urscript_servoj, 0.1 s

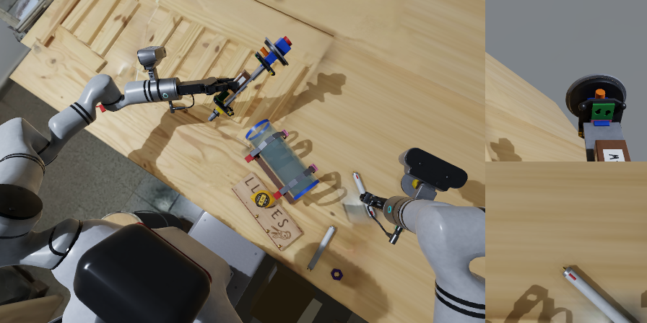R joints 46 69 -101 -84 -108 -100 207, 384 -301 118, 15 2 -99, 6 -100 -1, 32. L joints -14 -84 111 69 19 50 -114, 451 150 193, 60 -80 -3, -53 -43 73, 30. Camera 228 -95 763, 11 19 -97, 54 -84 -10
servoj([0.8013, 1.2089, -1.7702, -1.4636, -1.8936, -1.7509, 3.6175]) # right
rq_move(129) # right
servoj([-0.2457, -1.4584, 1.9319, 1.1986, 0.3317, 0.8800, -1.9971]) # left
rq_move(136) # left

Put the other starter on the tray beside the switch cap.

servoj([0.7517, 1.1849, -1.7901, -1.4276, -1.9069, -1.7411, 3.5280]) # right
rq_move(130) # right
rq_move(255) # left
